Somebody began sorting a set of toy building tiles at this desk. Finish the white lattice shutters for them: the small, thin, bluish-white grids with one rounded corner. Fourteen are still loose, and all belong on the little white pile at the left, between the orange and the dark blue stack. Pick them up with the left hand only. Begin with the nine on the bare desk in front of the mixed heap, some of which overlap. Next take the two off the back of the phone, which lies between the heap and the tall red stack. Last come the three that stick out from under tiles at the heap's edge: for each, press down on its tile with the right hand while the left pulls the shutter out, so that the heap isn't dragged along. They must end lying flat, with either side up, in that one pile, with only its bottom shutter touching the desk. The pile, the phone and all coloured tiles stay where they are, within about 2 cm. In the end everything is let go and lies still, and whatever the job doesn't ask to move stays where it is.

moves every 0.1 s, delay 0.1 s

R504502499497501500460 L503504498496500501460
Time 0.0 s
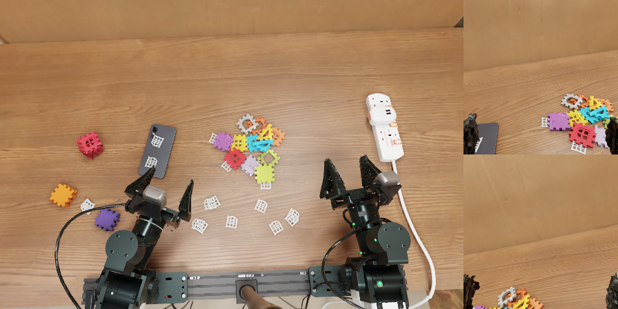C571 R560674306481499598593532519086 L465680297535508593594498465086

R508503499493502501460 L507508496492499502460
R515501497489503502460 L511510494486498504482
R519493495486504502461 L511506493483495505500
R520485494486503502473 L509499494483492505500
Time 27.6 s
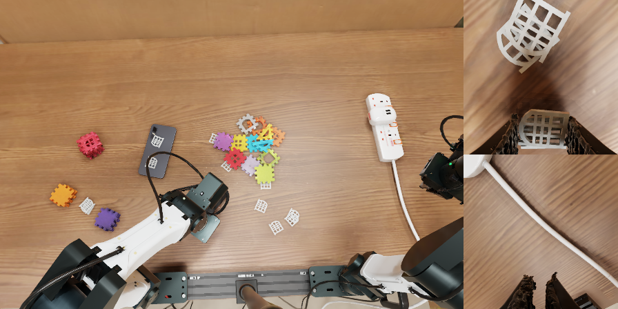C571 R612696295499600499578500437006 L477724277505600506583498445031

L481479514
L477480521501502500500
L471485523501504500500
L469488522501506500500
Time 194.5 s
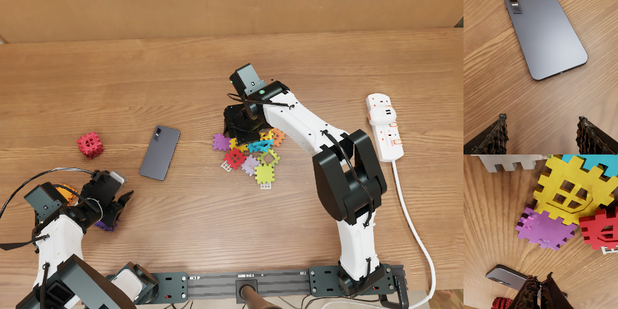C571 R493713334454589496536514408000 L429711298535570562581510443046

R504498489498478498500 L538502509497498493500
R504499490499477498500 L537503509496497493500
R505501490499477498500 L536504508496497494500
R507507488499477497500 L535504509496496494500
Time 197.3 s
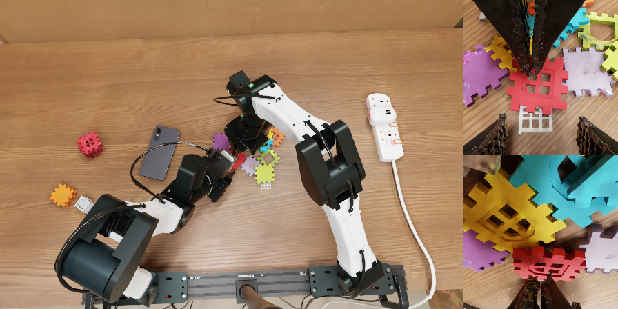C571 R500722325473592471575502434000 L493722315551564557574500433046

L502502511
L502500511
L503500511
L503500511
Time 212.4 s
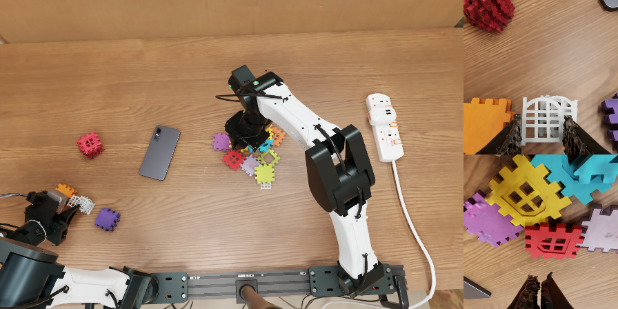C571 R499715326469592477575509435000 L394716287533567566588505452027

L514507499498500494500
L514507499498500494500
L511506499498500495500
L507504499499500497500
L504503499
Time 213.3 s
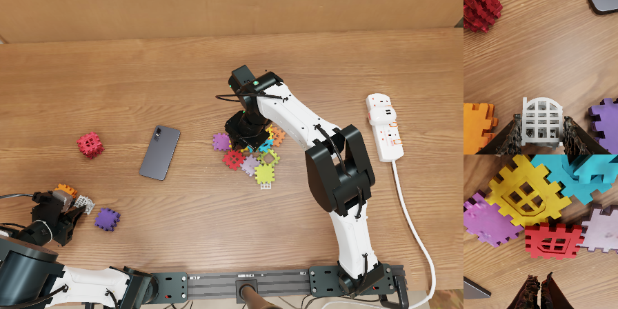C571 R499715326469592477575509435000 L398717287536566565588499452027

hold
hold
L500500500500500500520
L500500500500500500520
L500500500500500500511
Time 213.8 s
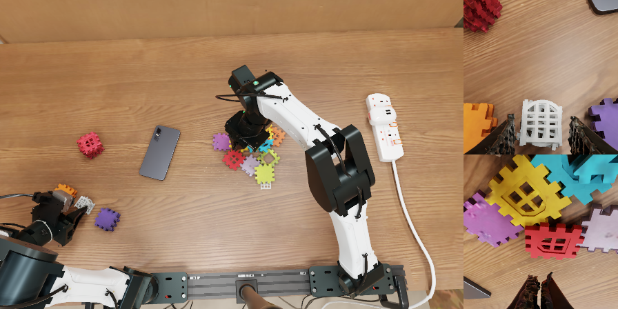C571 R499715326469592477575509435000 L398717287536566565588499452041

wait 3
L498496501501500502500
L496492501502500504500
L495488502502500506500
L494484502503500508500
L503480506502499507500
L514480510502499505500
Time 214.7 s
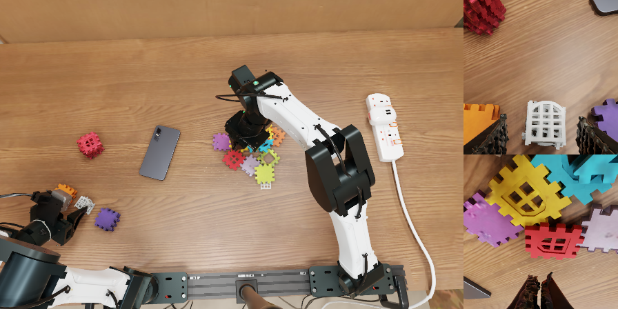C571 R499715326469592477575509435000 L397716288534567566588503452046

L526485514501498502500
L532489516500496500500
L536491515499494498500
L537492514499493496500
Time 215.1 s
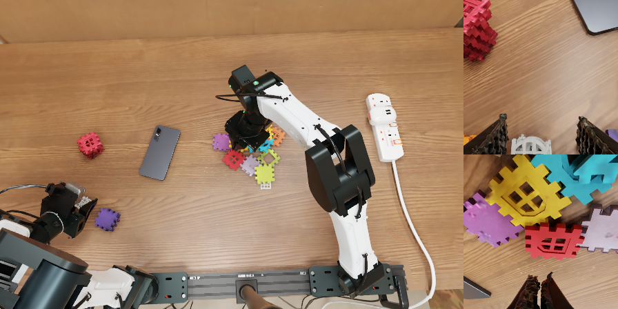C571 R499715326469592477575509435000 L406713293531567567587509451046

L536494513498492496500
L536496512498491495500
L536497511497490495500
L535498510496489495500
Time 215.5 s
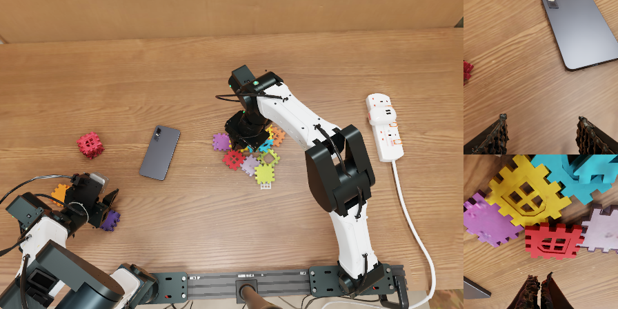C571 R499715326469592477575509435000 L419711298530565569588510453046

L534499508495488495500
L532500507495487495500
L531501507495487496500
L529502507495486496500
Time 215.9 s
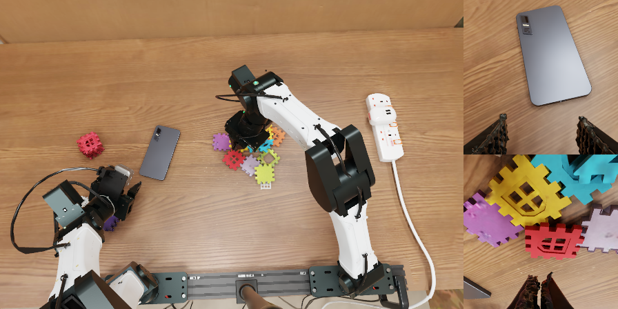C571 R499715326469592477575509435000 L434711303530565570589507455046

L528502507495485497500
L527502506495484497500
R506500496499496500500 L525501506496483498500
R512500492499492499500 L523501507497482499500
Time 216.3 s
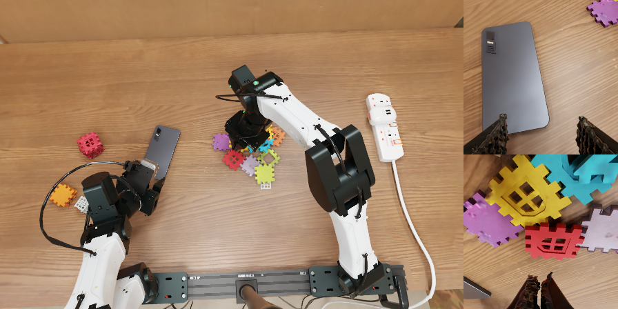C571 R500715326469592477575509435000 L449711305531565569590503457046

R519500488499485499500 L522500507498481500500
R524499485499479498500 L521500507499481500500
R525499486501474498500 L519499508499480500500
R525500487502472498500 L519500507499480500500
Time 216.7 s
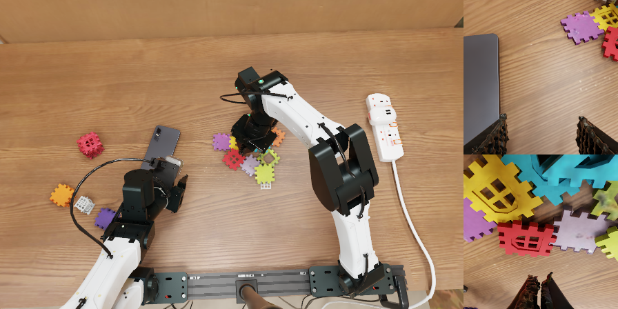C571 R505715322474592470583506445000 L464711307529566569593500462046

R525501487502471498500 L520497509501480500500
R525502487502470497500 L522490514504481500500
R527505486502470497500 L524485517506481499500
R529507485502470497500 L527480520508481499500
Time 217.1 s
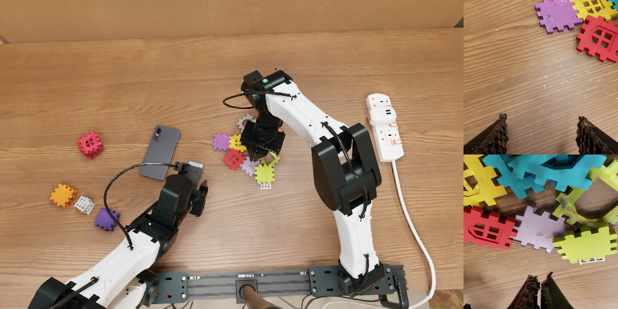C571 R513715318484592465595504469000 L475716304523571566595498469046

R527512487501475497500 L528480518508482498500
R524515489501479498500 L529480517508482498500
R516515494501486498500 L530481515508483497500
R509513498501491499500 L532481513508484497500
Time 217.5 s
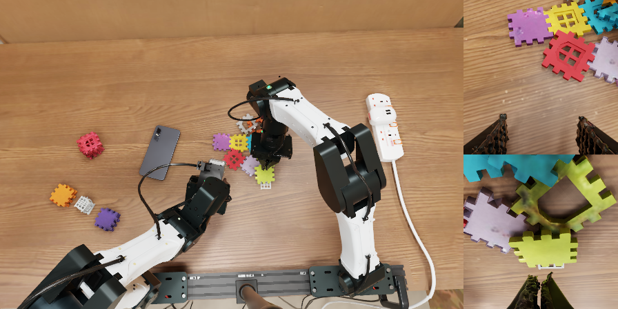C571 R520719313494592462600503492000 L488716305518571568597499476046

R504507501501495499500 L532482511508485497500
R503505500 L534482510508485497500
R503504499 L534482509508486497500
R503504499 L536483508508486496500
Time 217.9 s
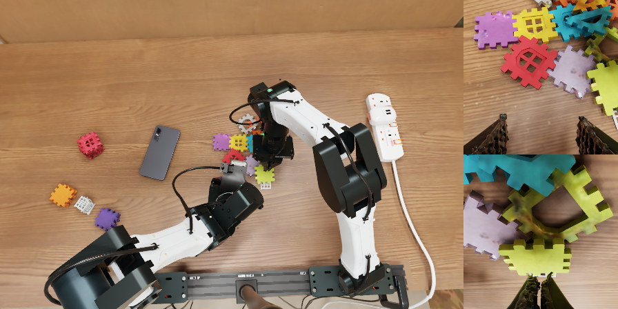C571 R521720313496593463600503497000 L501716304513571569598499483046

R502503499 L536486507508487496500
R502503500 L535489506508488496500
R502503499 L523488508508489497500
R501503499 L519491508508490497500
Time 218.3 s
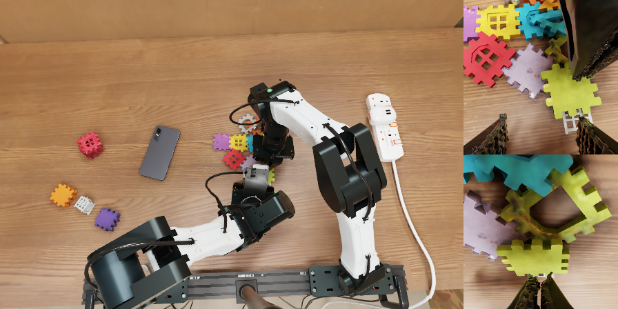C571 R522721313496593463600503497000 L513717303509570570599498488046

R501503499 L518493509508491497500
R500502499 L519495507507493498500
R500502499 L514493507507493498500
R500502499 L511492508507494498500
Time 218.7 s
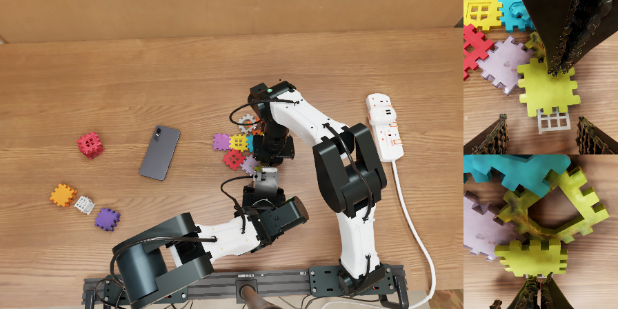C571 R522721313497593464600502498000 L519720302507570571600497492046

R500502499 L509493509507494499500
R500502499 L508494509507495499500
R500502499 L508493509507496499500
R500502499 L508492509507496498500
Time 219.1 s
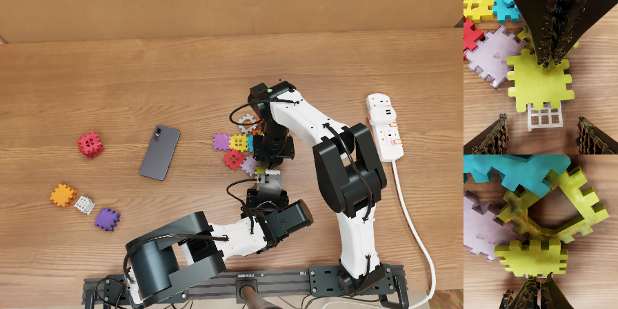C571 R522721313497593464600502498000 L521723301506570571600497494046

R500502499 L508492510507496498500
R500502499 L507492511507496498500
R500502499 L506491511507496498500
R500502499 L506488511508496499500
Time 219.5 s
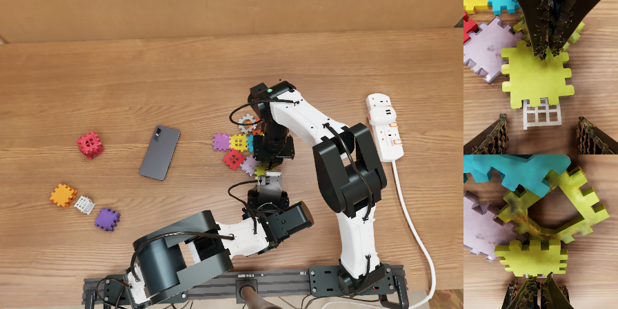C571 R522721313497593464600502498000 L521726301506570571600497495046

L505486510507497499500
L505485510507497499500
L505485510507497498500
L505485511507497498500
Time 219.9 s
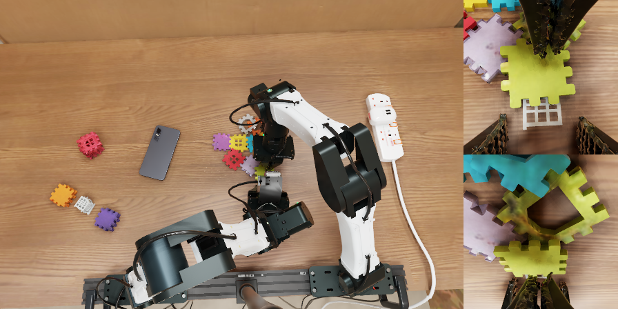C571 R522721313497593463600502498000 L521726301505570572600497495046

L504487509506497499500
L502490506505498500500
L500495503503499500500
L499498501
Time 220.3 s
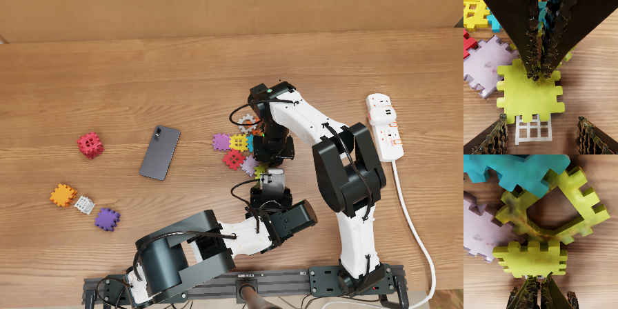C571 R522721313497593463600502498000 L523723304505565575600496497046

hold
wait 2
R500504499499499499500 L499505500499498501500
R501508499498498499500 L498508500498497502500
R501510499497497498500 L498511500498496503500
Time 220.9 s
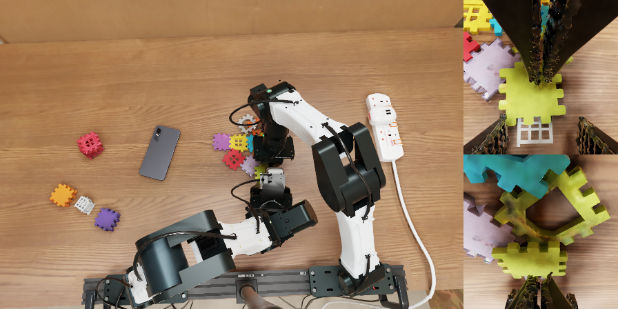C571 R522722313498593462600502498000 L523723304504565576600496498046

R501506500498497499500 L498510499499497502500
R500503501 L498508499499498502500
R500502502500498500500 L497507499
R501505501499499499500 L497509499499499503500
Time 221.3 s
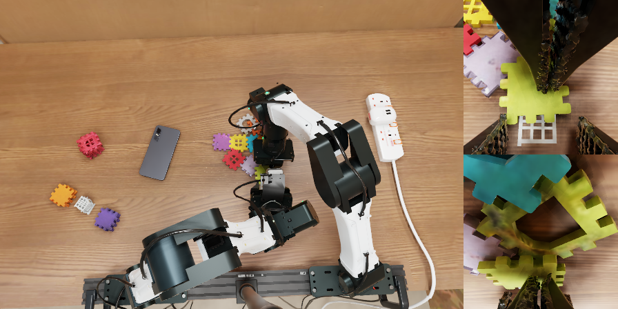C571 R523725312500591459600500499000 L522725304501566575600498501046

R501506500498499498500 L497509499498499503500
R501506501 L497508499
R501506501 L499505499
R501506501 L499504499
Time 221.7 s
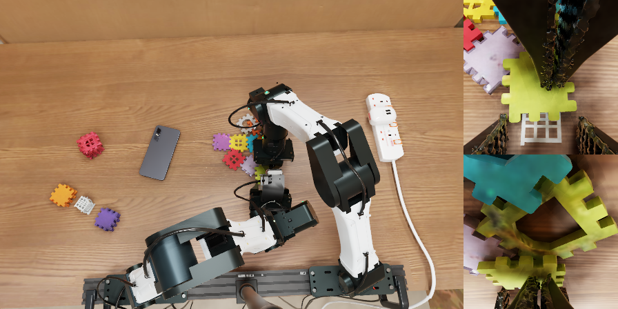C571 R523725312500591459600500500000 L522726304499566575600500501046

R501506501 L499504499
R501506501 L499504499
R501506501 L499504499
R501506501 L500502500
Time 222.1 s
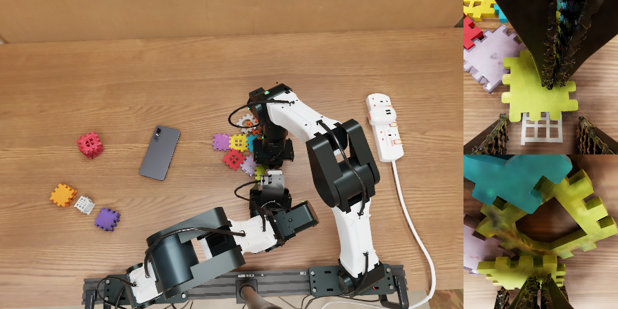C571 R523725312500591458600500500000 L521727304499566575600501501046

R501506501 L500501500
R501506501
R501506501
R501506501
R501506501
R501506501
R501506501 L500502500
R501506501 L499502499
R501506501 L499502499
R501506501 L499502499
R501506501 L499502499
R501506501 L499502499
R501506501 L499502499
R501506501 L499502499
R501506501 L499502499
R501506501 L499502499
R501506501 L499502499
R501506501 L499502499
R501506501 L499502499
R501506501 L499502499
R501506501 L499502499
R501506501 L499502499500500500477
R501506501 L499502499500500500477
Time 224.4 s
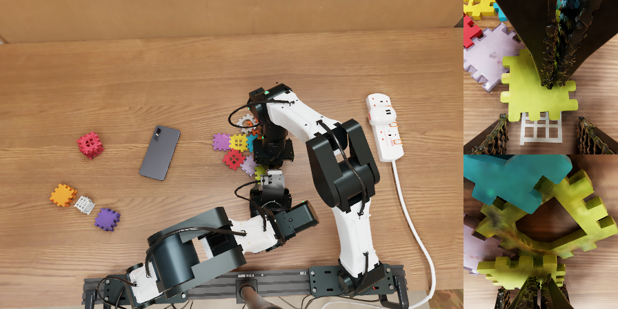C571 R523725312500591458600500500000 L522727304499567575600500502040

R501506501 L497502499500500501489
R501506501 L497502499
R501506501 L497502499
R501506501 L497502499
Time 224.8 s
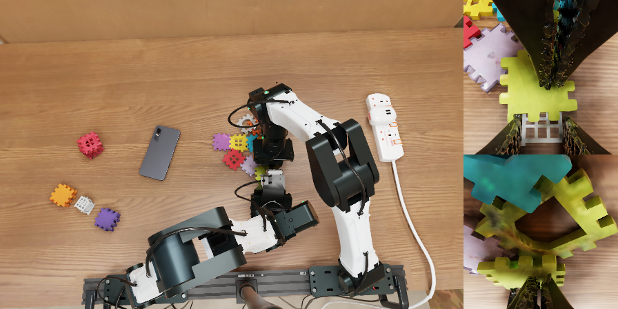C571 R523725312500591458600500500000 L522727304499566575600500502027

R501506501 L498502499500500501507
R501506501 L498502499
R501505501 L498502499
R501506501 L498501499
R501506501 L498501499
R501505501 L498501499
R501506501 L498501499
R501506501 L498501499
R501505501 L498501499
R501506501 L498501499
R501505501 L498501500
R501505501
R501506501
R501506501 L499501497500501500505
R501506501 L499500494
R501506501 L499500490
R501506501 L501500487
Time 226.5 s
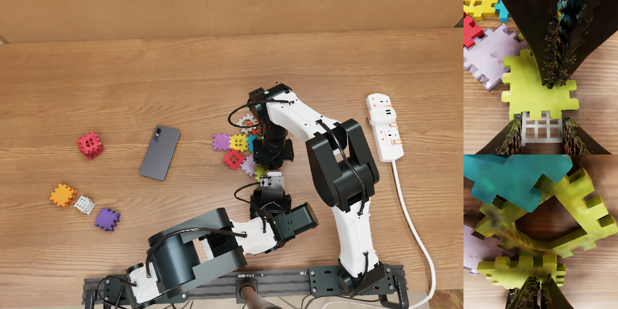C571 R523725312500591458600500500000 L521727303499565576600500502027

R501506501 L502500483
R502505502 L503499481497501499500
R502505502 L505499480497501498500
R501505502 L506499481496502497500
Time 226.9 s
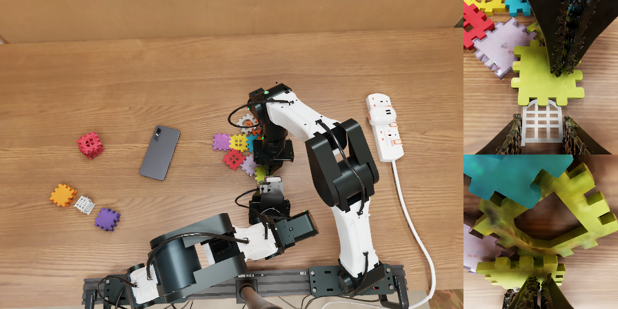C571 R523725311500590457600500500000 L520727300496563578600503503027

R502504502 L508492486496502496500
R502504502 L508485490495502496500
R501500503502499500500 L506472497496502494500
R500495505503499501500 L504459503497502492500
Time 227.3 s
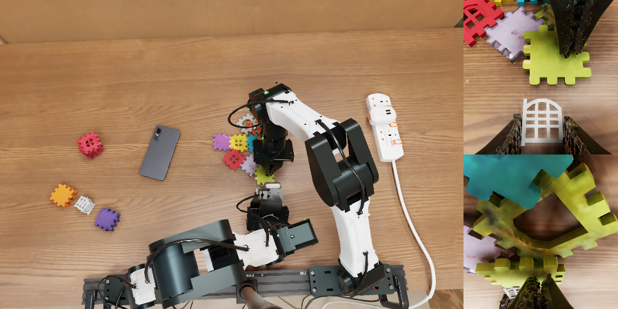C571 R523725311500590457600500500000 L518727296494565576600507502027

R499490507505499501500 L499450512500502491500
R498485508507499502500 L496444520503502490500
R497479510508500503500 L486450526503502493500
R497474512510500504500 L480457526503503495500
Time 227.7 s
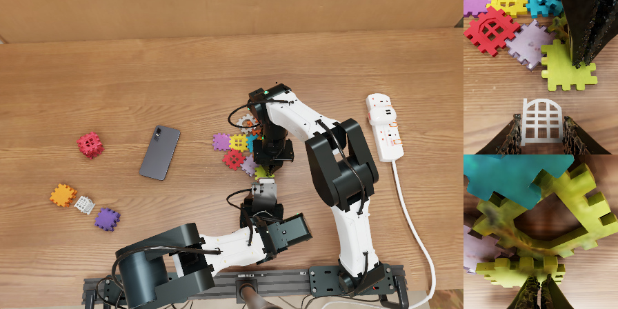C571 R523725311500590457600500500000 L513718296497569573600504500027

R496470513511500504500 L477465526503505496500
R495467512512500505500 L476470527504506495500
R496470509510500505500 L474474526504507496500
R496473508508500504500 L473477525504508497500
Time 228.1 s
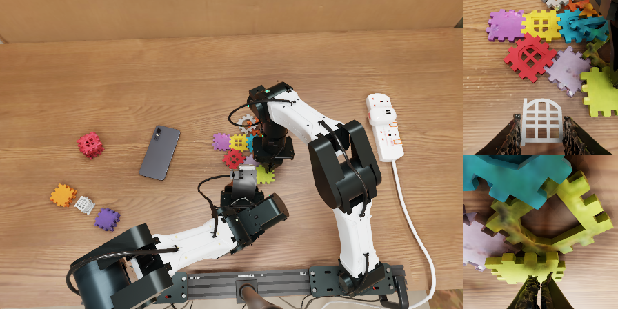C571 R523723313499592462600501500000 L501713302499569572600503499027

R497478505506500503500 L473478523504508497500
R497480505505500503500 L473478523504509497500
R497480504505500503500 L472478522505510497500
R497480504505500503500 L472478521505510496500
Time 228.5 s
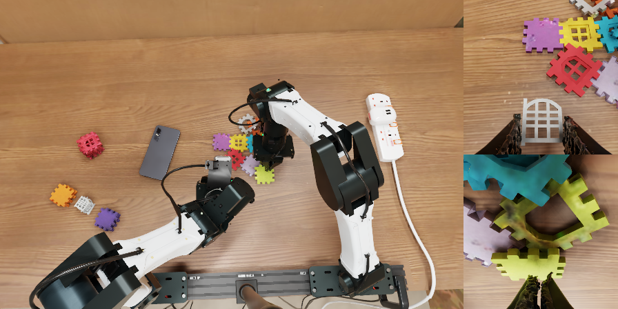C571 R522722314499593463600502501000 L488713307502570571600503495027

R497480504505500503500 L472478519505511497500
R498485503504500503500 L473477518506512497500
R498492502 L473477517507513497500
L473477516507513497500
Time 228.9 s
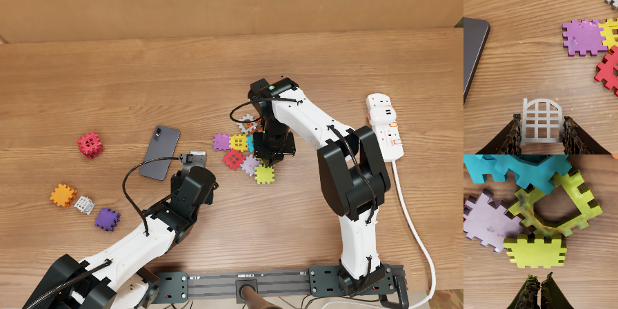C571 R522717315496595468600504501000 L473714309505572569600502490027

L473477514507514497500
L473476514508514497500
L472476511509515498500
L472477509509516499500
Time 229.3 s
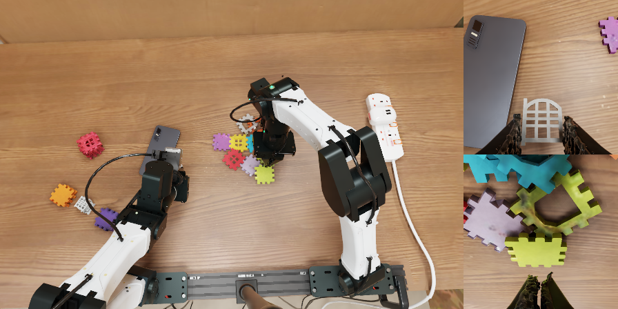C571 R522717315496595468600504501000 L459713310510573568599499486027

L472476507509516499500
L471475507510516499500
L471473507511516500500
L469470509513517501500
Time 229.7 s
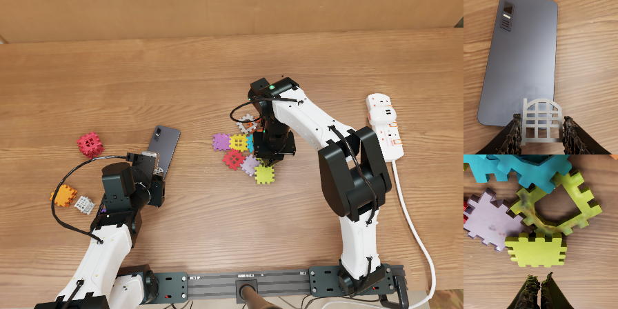C571 R522717315496595468600504501000 L446715307517575564598495480027

L467468510514517502500
L464464514516516503500
L462463513518516505500
L459464512518515506500
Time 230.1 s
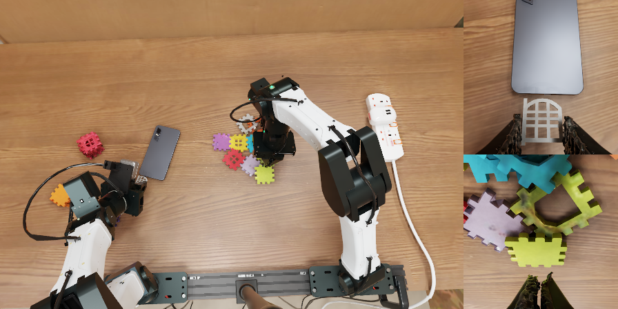C571 R522717315496595468600504501000 L435716301526575561596489473027

L457466509518515507500
L454467508518514509500
L451468506518514511500
L449470504517513512500
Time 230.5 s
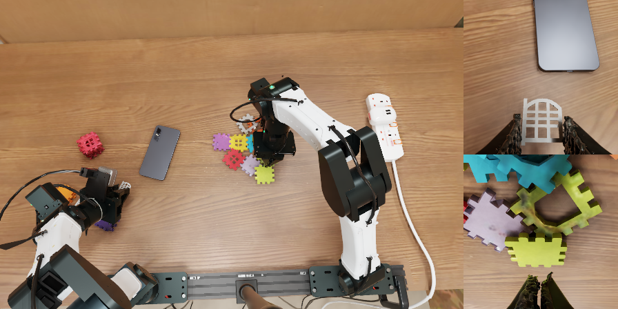C571 R522717315496595468600504501000 L425715296534572560593483467027

L447472501517512513500
L446474499516511514500
L457476504515509515500
L459480504514508515500
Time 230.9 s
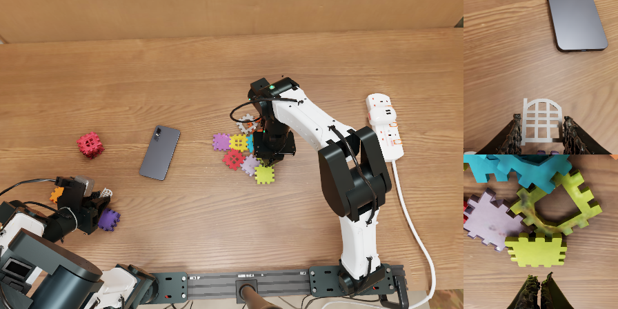C571 R522717315496595468600504501000 L414713291539569561590484460027

L461482502512507513500
L459484500511505512500
L463484503511504513500
L467486504510503512500
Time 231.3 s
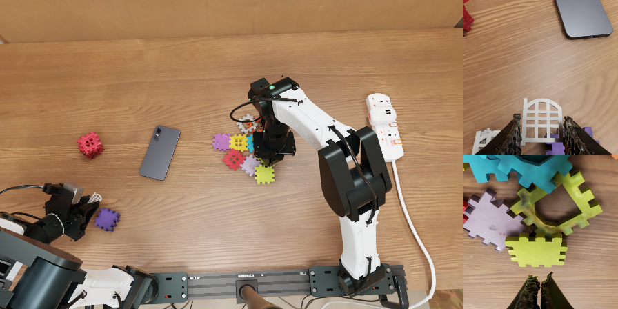C571 R522717315496595468600505501000 L408713288541568561588487455027

L469487504509503511500
L470488504508502510500
L470487504508501511500
L470487504507501510500
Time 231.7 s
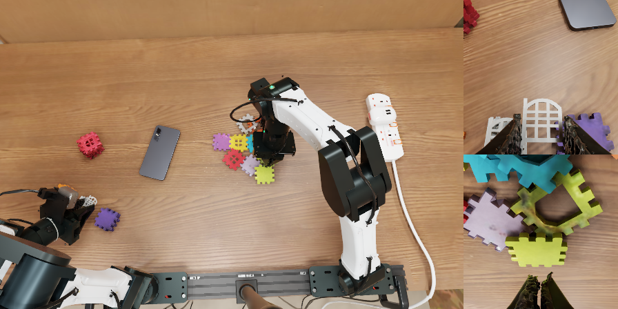C571 R522717315496595468600505501000 L405714287542567562587489452027

L471489504507500510500
L472492505507500510500
L474491505506500510500
L475489507506500510500
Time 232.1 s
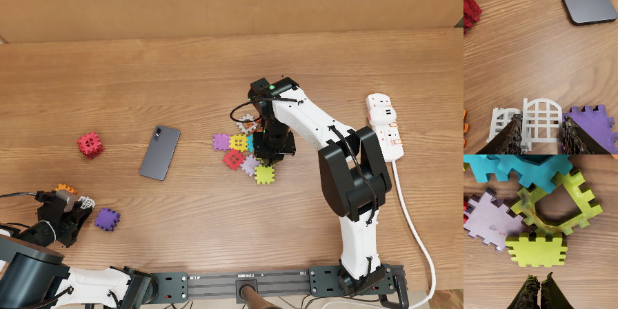C571 R522717315496595468600505501000 L404715285543566562587489452027

L475487507506500511500
L474487508506500511500
L475487508506499510500
L475487508506499510500
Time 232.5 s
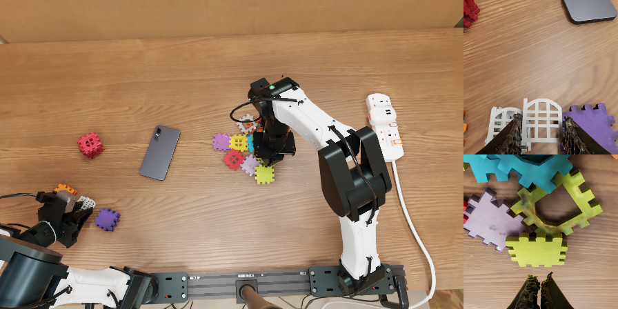C571 R522717315496595468600505501000 L403715285542566562587490451027

L481488506505499508500
L488490505504500505500
L493493503503500504500
L496495502502500503500
